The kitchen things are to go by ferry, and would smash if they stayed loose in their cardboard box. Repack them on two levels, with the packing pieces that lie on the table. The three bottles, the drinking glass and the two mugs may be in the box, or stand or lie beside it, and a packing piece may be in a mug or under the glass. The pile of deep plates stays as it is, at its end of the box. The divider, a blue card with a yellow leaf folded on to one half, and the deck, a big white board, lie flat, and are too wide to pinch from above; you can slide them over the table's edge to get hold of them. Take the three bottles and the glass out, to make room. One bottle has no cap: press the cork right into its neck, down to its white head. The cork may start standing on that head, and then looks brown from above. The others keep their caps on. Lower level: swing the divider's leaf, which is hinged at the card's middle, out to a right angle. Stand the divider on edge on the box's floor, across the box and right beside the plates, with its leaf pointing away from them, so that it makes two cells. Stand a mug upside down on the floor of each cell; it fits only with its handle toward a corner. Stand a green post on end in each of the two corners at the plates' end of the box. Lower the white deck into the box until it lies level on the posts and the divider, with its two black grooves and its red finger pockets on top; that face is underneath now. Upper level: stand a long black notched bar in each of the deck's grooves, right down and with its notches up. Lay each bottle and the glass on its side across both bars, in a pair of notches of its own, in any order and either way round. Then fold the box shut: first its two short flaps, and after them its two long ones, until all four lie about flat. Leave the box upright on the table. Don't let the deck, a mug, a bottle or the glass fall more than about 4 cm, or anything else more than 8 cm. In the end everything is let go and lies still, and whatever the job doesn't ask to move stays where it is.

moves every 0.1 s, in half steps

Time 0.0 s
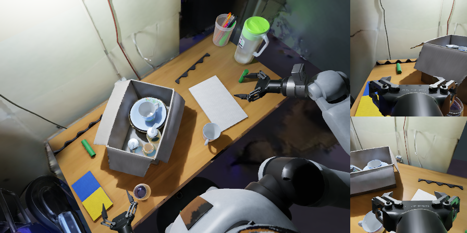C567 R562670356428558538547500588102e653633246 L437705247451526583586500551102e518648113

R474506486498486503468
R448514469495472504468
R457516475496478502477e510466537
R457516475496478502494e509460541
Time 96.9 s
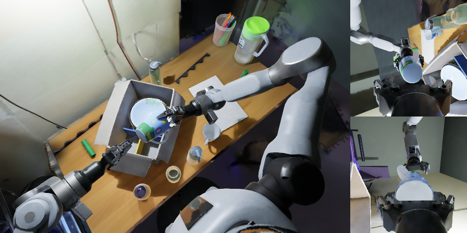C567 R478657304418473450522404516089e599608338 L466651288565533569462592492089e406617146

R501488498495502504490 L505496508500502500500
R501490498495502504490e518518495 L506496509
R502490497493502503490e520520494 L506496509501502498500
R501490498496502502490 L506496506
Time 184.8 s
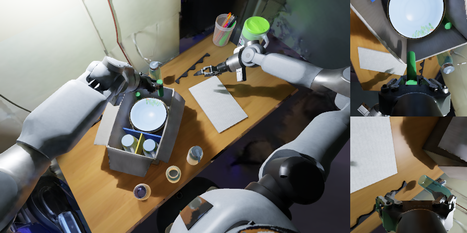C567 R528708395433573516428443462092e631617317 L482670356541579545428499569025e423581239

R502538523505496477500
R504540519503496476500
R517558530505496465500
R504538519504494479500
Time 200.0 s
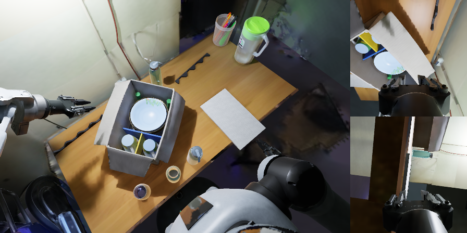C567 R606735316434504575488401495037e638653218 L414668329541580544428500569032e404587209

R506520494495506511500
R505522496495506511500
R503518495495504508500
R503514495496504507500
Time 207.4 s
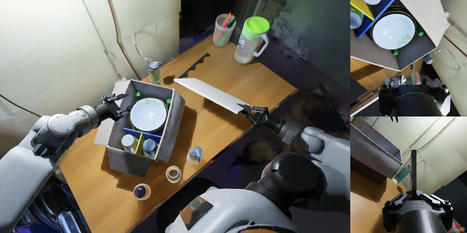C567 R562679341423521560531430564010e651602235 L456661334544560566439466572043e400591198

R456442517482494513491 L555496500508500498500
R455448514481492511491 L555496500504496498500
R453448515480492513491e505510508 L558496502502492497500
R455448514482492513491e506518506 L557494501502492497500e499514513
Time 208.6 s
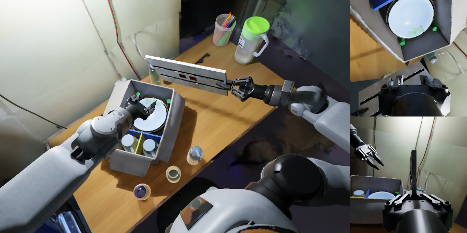C567 R535651350411523538535483592010e655611249 L475660334532562571419478555043e402591206

R465456511488494511491 L507498500493490496500
R471472505485494509491 L506498502493490496500
R463476505469494511491e501544546 L503500499488482492500
R457480501468492513491e500552552 L506498502487480491500
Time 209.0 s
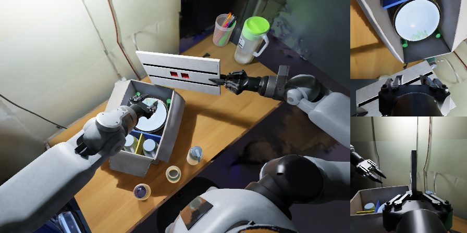C567 R528646350408523531532503595010e655618257 L476660334527567569413487547043e403590209

R460480500470492514491 L506498502487480491500
R468500494465492511491 L503496502488480492500e519466522
R472508492464494508491 L501496503487480494500e522460521
R476518489464494508491e496514536 L498498503487480494500
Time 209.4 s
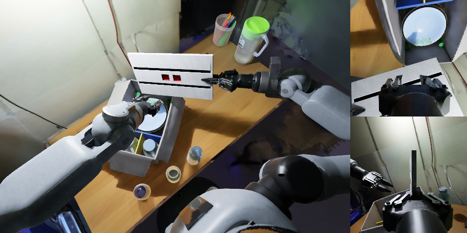C567 R521647348405523520527531591010e655621267 L478660333522572566406497534043e406585214

R478522486464494508491e495516535 L500498504488480492500
R478522486464494508491 L501496506488480492500
R478522486464492508491 L502494504488480492500e525466523
R478526486462492507491 L501494506488480492500e526462522
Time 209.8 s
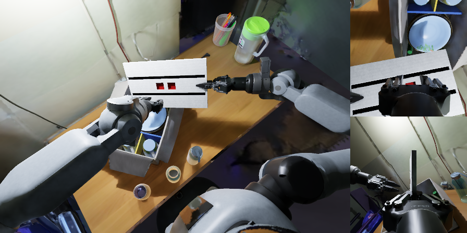C567 R516652345403522509520556580010e653622274 L480660333518578561402506521043e410581219

R479530484462494507491 L497496505487478494500
R481526485465494506491 L497500505487480494500
R484522488471494505491 L498496506490484494500
R487518491478496505491 L498494506493486496500
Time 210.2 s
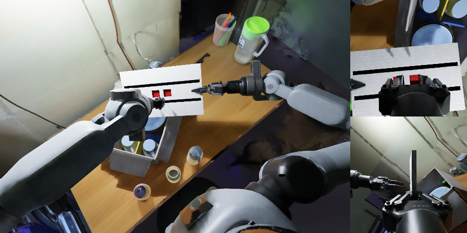C567 R512657341402519501515574566010e652620281 L480661332514582555401512507043e414577223

R493510496489498502491 L496494507497492498500
R495506497490498501491 L500496504497494498500
R493504496488498504491 L498498503497492498500
R493508496489498502491 L498498503497494498500
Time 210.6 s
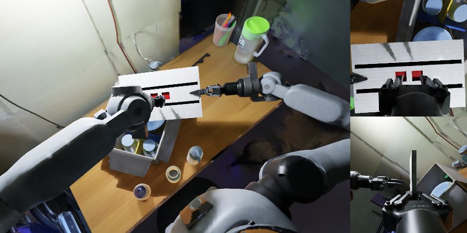C567 R511659340402518498513580559010e651620284 L481661332513584553401514502043e416575224

R495506497489498502491 L498496503497494498500
R494504498491498504491 L498496503497494498500
R495506497491498504491 L500496504498494499500
R495506497491498504491 L497498505498492499500
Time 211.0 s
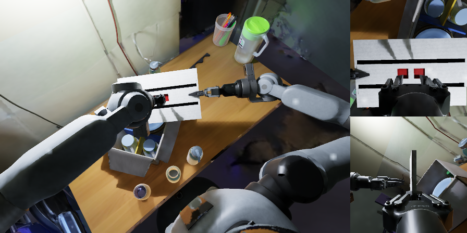C567 R510661339401516495511584553010e650619287 L481660332512585551401516498043e416575225

R496502500494500501491
L496496502
R500494500 L496496502
R500494500 L496498502
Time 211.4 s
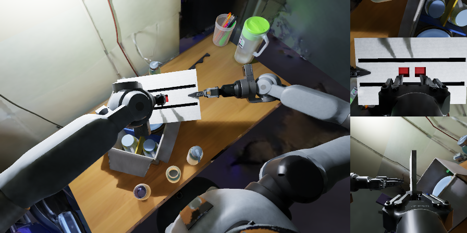C567 R509661339402517495512585552010e650619288 L481660333512585551401516497043e417575226

R501494503
R501494503
R501494503
R501494503
R501494503
R500496500
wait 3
L501510506
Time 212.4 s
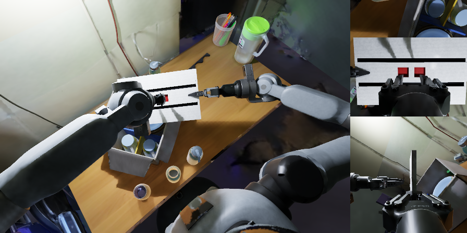C567 R510661339401516495511585552010e650619287 L481660333512585551401516496043e417575225

L504518509
L505524510
L505520508
L503516507
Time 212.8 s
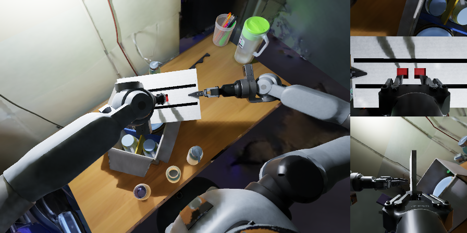C567 R510661339401516495511585552010e650619287 L481663335511585552401516496043e417576228

L504516505
L504518505
L504518505
L504512505
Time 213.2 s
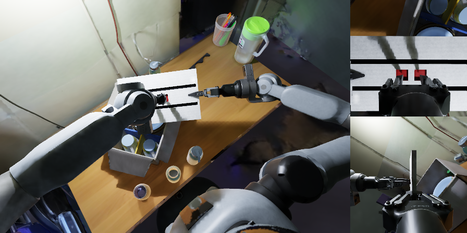C567 R510661339401516495511585552010e650619287 L481666336511585552401516496043e418578230

L503506502e496514507
Le495512504
hold
hold
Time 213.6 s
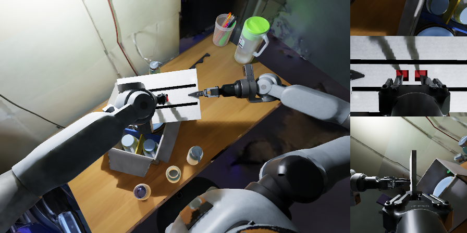C567 R510661339401516495511585552010e650619287 L481666336512585552401516496043e417579230

hold
L501502498498500499460
L501500498498500499460
L500500500500500500469
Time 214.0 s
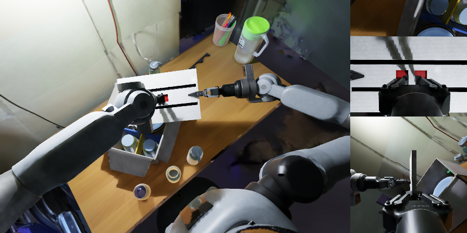C567 R510661339401516495511585552010e650619287 L481667336512585551401516496016e417579230

L502500501500500500485
L503500499500500500485
L502500501500500500485
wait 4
R500500500500500500524
R500500500500500500524
R500500500500500500519
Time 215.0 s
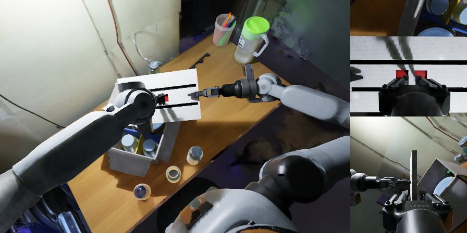C567 R510661339401516495511585552030e650619287 L482667336512585551401516496016e417579230

R500500500500500500505
hold
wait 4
R529496502
R559492504
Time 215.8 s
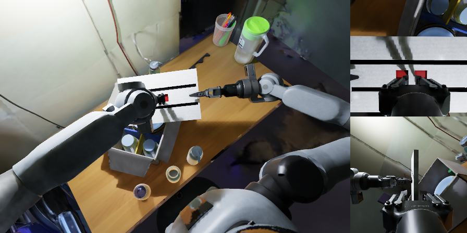C567 R511660338401515494510585552032e650619286 L482667337512585551401516496016e417579230

R557494511
R554496516 L474514493490494501490
R561496520 L448528485479488503490
R556500524 L443526489481486504490
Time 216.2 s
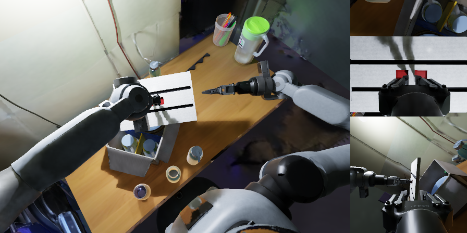C567 R524658341401515494510585552032e653619278 L476670334508590543402514489016e418579231

R552502533 L449522494482484503490
R556502543 L449526491479482503490e505512518
R547504542 L456520495485484502490e502514515
R522506521 L470518495487478499490
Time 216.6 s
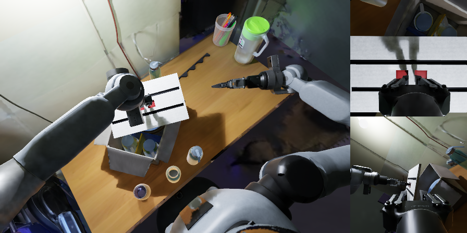C567 R534658348401515495510585552032e653619277 L467675332503595532404511475016e419580234

R504504505 L472520492484472499490
L473520494484468499490
L477516499488464497490e507524523
L485514498489464495490e502530523
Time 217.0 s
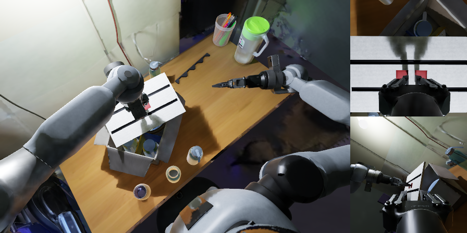C567 R534658348401515495511585552032e653619277 L462679330498598521414509451016e422582239

L495514497490464494490
L497508501490466496490
L497510501490466496490
L496510500493464496490
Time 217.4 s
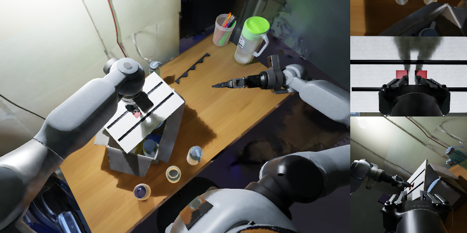C567 R534658348401515495511585552032e653619278 L462681330497599514430508429016e424585243

L494512498493464496490
L497512498490464496490
L497512498490464496490
L496510500492466495490
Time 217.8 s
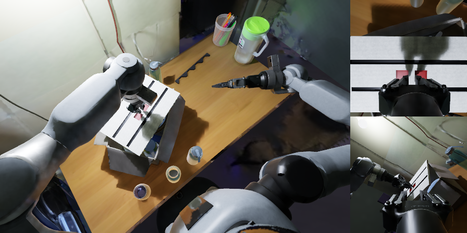C567 R534658348401516495511585552032e653619278 L463683329498600507452505413016e426587246

L497510498492466495490
L496508500494478498490
L498508499496480500490
L499510497495472497490
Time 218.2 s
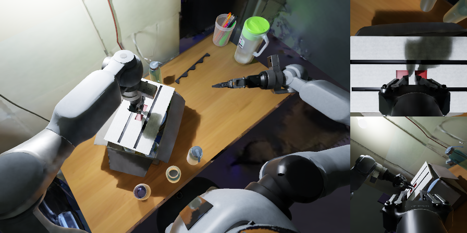C567 R534658348401516495511585552032e653619278 L462685329500600502470502405016e428588248

L498508496495480497490e512496508
L496504500497492501490e511490505
L495498504
L498498503
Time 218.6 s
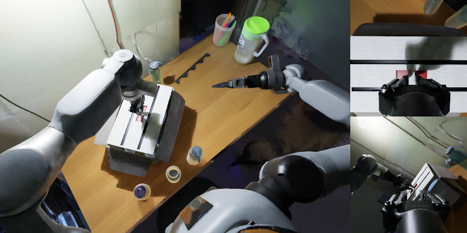C567 R534658348401516495511585552032e653619278 L462686328500600500476500403016e429588249

hold
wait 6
L502506501
L502512501
L501512498
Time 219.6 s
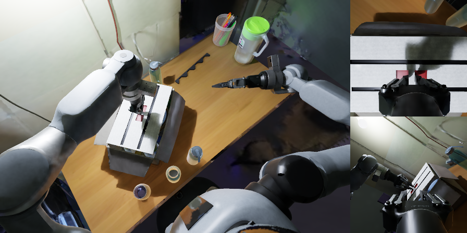C567 R534658348401516495511585552032e653619278 L462686329500600501476501403016e429588249

L499514497
L501516498
L502516497
L502516497
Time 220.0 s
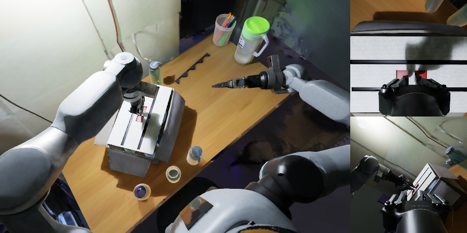C567 R534658348401516495511585552032e653619278 L462689329500600501476501403016e429589250

L502516497
L502516497
L502516497
L502518497
